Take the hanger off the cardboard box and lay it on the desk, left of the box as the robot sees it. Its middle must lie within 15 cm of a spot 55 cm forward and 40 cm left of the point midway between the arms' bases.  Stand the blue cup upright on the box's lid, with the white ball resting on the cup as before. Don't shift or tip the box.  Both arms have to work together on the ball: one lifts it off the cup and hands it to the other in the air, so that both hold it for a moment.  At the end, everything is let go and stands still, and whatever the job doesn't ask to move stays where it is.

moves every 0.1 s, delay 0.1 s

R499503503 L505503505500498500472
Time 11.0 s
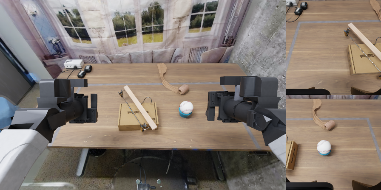C547 R569610325502566575600498499074 L443612326501569572600501498074

R498506506500499500500 L509505509500497499472
R497513512500497500500 L517511518500493499483
R496521517499496500500 L525517527499491498505
R495526517498496500500 L524519528499490498500
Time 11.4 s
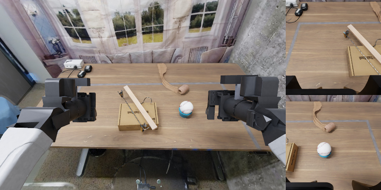C547 R568609328502563578600498499074 L447614329499569573600501500047

R493533517496495501500 L522518530500488498500
R493534517496494501500 L521515530501486498500
R492532519497494500500 L524514533502485498500
R491533520498493500500 L527516534502485497500
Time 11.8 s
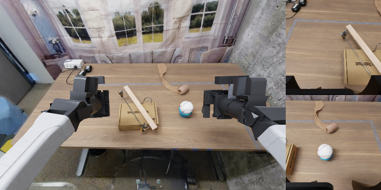C547 R567616334499564577600499502074 L456620338494570571600500509046

R491533520498493500500 L527518534501485497500
R490533519498493500500 L525519533501485497500
R489532519498493500500 L526519533501485498500
R489533519498493500500 L526520531500485498500
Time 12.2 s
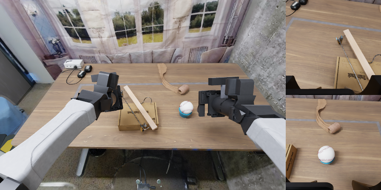C547 R566623340496564577600499507074 L465625348487570571598498520046

R489533518498493500500 L527520530500485498500
R490534518498493500500 L526522529499485498500
R489535517497492501500 L525525526498485499500
R489534517497492501500 L523527523497486499500
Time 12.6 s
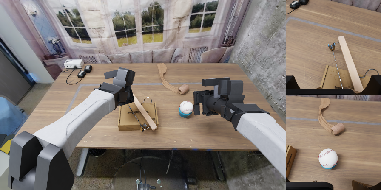C547 R564629346492564577599499511074 L475628360481568571595494531046

R491528511497494500500 L514524511496489500500
R492524509498494500500 L511524508495490501500
R492521508499495500500 L509522506495491501500
R492522509499495500500 L511521510496491501500
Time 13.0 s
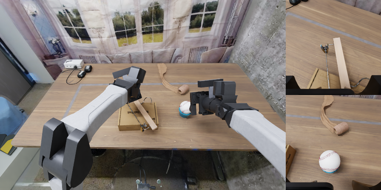C547 R563633350489563577599499515074 L481631367476568570591492539046

R492524507497495500500 L511523506495493502500
R493523505496495500500 L509524502494494502500
R493520503497496500500 L506523499494495502500
R493517503497496500500 L504521499494495502500
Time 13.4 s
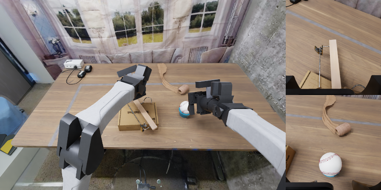C547 R562637352487564576598500517074 L485633371474568569589490544046

R494515503498497500500 L503520499495495503500
R494516503498496500500 L504520499495496503500
R494516503498496500500 L504521498495497503500
R494515503497497500500 L504521498494497503500
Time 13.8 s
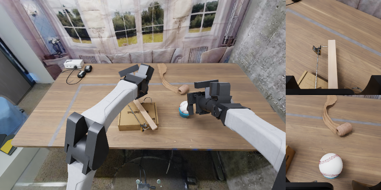C547 R562638354486563576598500519074 L487634372472568568588490547046

R495514501497497500500 L502520497495497503500
R495513500497497500500 L500519495495498503500
R495510500498497500500 L498519493495499503500
R495510500498498500500 L498518493495499503500
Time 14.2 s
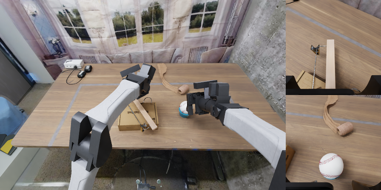C547 R561639354485564576598500519074 L488635373471568567587489548046

R495510500498498500500 L498518493495499503500
R496510500498498500500 L498518493495499503500
R498507499 L499518493495499503500
R499504499 L499517494495500503500
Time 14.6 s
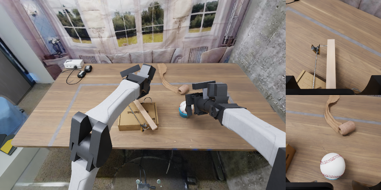C547 R560642354484565574598500521074 L487636373470568567587490549046

L499514495496500502500
L499507497
hold
L500496502
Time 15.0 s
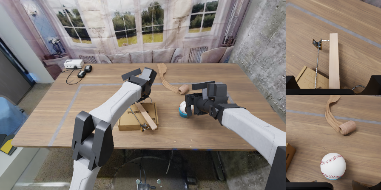C547 R560641354484565575598500521074 L487640371468571563587495549046

R500501498 L500496502
R500501498 L500495502
R500501499 L500496502
R500501499 L500496502
L500496502
L500496502
L500496502
L500496502
R498507504 L499501507
R496512510 L498506511
R494519518 L496513517
R494520522 L495519520
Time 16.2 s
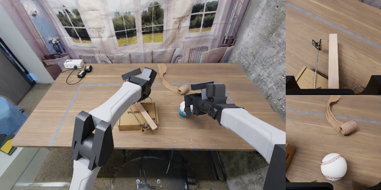C547 R559645355483566573597500522074 L488640372469570564587493549046

R496514524 L493522521
R499501524504502500500 L493519516
R500493525506502500500 L496513514
R500492524506503500500 L499508513
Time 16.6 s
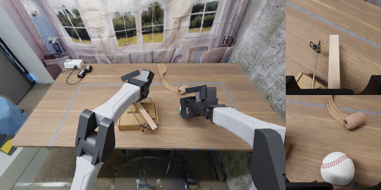C547 R557653359482568571597501524074 L484646376467570563586495550046

R500495521505503500500 L500507513
R500497518503502500500 L499510512
R499499516502502500500 L498512510
R499500516 L498512510
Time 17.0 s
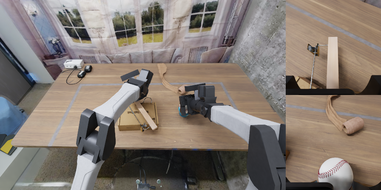C547 R557653362483567573597500523074 L484647379468570564586494550046

R499501515 L498511510
R500499513502502501500 L499508509
R500496512503502501500 L500506507
R500493510503502501500 L500505506
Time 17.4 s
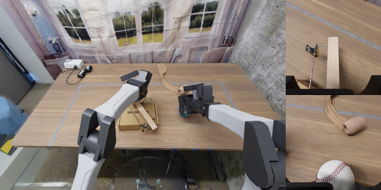C547 R557655364483568572597500523074 L483649380468570564586494550046

R500491510503502501500 L501505505
R500492510503502501500 L501505505
R501492509503502501500 L500506504
R501493508503502500500 L500505503
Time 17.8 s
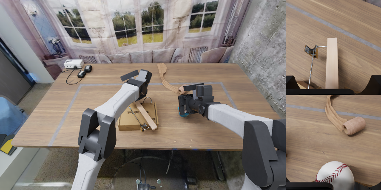C547 R556654365483566573597500522074 L484649381469570565587493549046

R501496505 L499504501
R501499502 L500502501
hold
hold
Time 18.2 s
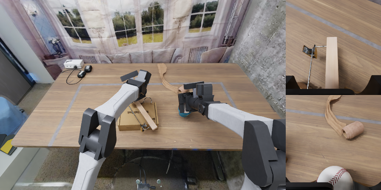C547 R556653367483565574598500521074 L484650382469571564587494549046

hold
hold
hold
R500501500500499500487 L500500499500500501467
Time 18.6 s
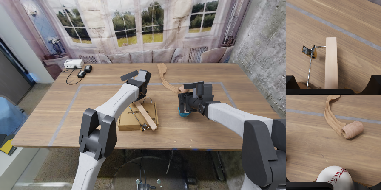C547 R556653367484565574598500521074 L484650382469570564587493549046

R500501500499499500487 L500500499500500501467
R500501499499499500491 L500500499500500501480
R501501499499500500492 L500500499500499500489
R501501499499500500492 L500500499500499500489
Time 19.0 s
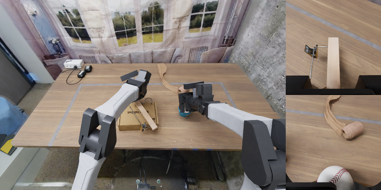C547 R556653367484565574598500521070 L484650382469570564587494549025

R501501499 L500500499500499500489
R501497498 L500496498
R501493498 L499492496
R501482498 L496478489
R501471499 L494464482
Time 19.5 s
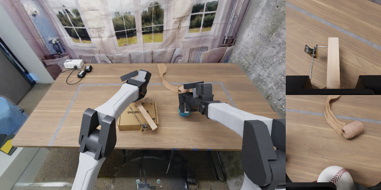C547 R556653367484566573598500521070 L483650381469571564587494549025

R499461499502499500490 L485450473500500501490
R497453500504498501490 L478436466
R491454497507495502490 L467436474502500501490
R486455495509492503490 L460445486503501501490
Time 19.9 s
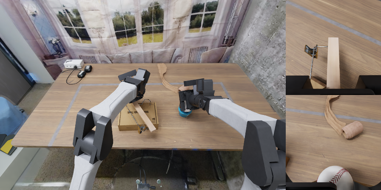C547 R556649366484568571598501521070 L480644375468572561587497549025

R483459494510490504490 L455462495502502502490
R478465493510488504490 L450481498499502503490
R475471491510486505490 L452489501499504503490
R473475489510485505490 L456487504500505503490
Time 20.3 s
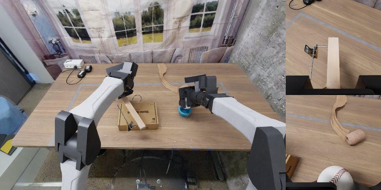C547 R552641365476564573596503529070 L464636374465572560587501549025

R478477493510487504490 L470480504503506501490
R478473495512487505490 L471472506505506501490
R477469496514487505490 L469471507506506501490
R475467495515486506490 L463472507505506501490
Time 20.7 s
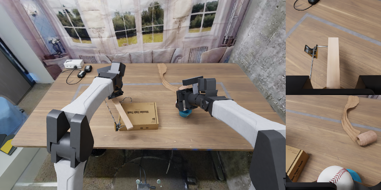C547 R548642362466562571592507538070 L453638375465573558588505546025

R478468496514488505490 L467474506505505501490
R477467496514487505490 L464475506505504502490
R476468495514486505490 L464476505504505502490
R474468493514485505490 L462476506504506502490
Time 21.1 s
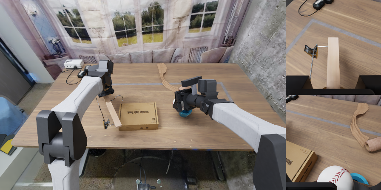C547 R543639360457556571588508547070 L441637377465573558589507545025

R478470494513487505490 L470476505504505502490
R477470494513487505490 L466476507505505502490
R477469493514487505490 L465475509505505503490
R475469492514486505490 L462475512505506503490
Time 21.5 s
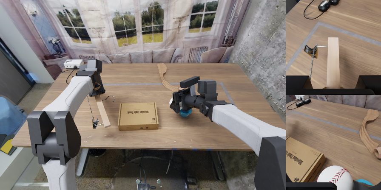C547 R538637359448551569582509556070 L430637377465574558590510542025

R478470492513488505490 L469475512505505503490
R475467492514486506490 L468488514504505503490
R473466490515484506490 L469504514501506504490
R474467490515485506490 L474512513500506504490
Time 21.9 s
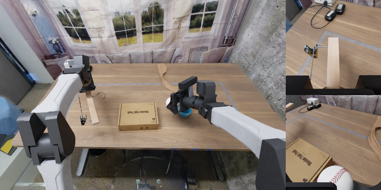C547 R532634357439545565576510564070 L418632380464571561591511541025

R473467488515484506490 L482523515499506504490
R473467488515484506490 L489526517501505504490
R474467488515484507490 L495528520502505504490
R474467487516484507490 L498533520502505504490
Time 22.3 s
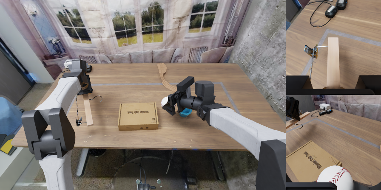C547 R526632355431539561568509572070 L413641383464572559592515537025

R475468487515485506490 L499535517502504503490
R477469488514486506490 L500534513501504503490
R480469489514488505490 L500526511502503503490
R485472491513490504490 L501518510503503502490
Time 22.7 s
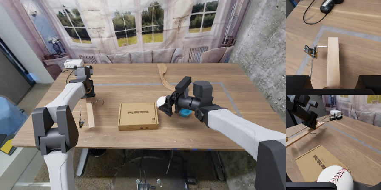C547 R520629353422530554559508581070 L412654387464572559592518534025

R488476491511492504490 L500511508503502502490
R490477492510493503490 L500509507503502501490
R491479492509493503490 L500509506503501501490
R492480492508494503490 L501511504
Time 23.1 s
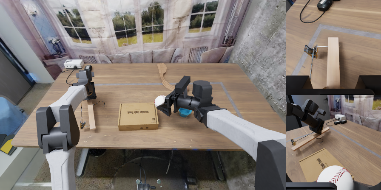C547 R518627352419527552555506583070 L412657389464571561592518534025

R492480492508494502490 L501511502
R493481493508495502490 L501511501
R494482494508496502490 L501510501
R495482494508496502490 L501508501
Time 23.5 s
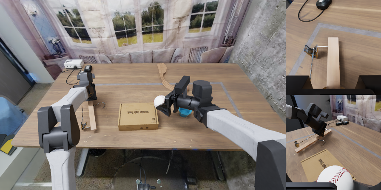C547 R517627352418526550553506584070 L412661389464570561592518534025

R495482494507497502490 L501506501
R495483494507497501490 L501504501
R496484494506497501490 L501502501
R497486496505498501490 L501502501
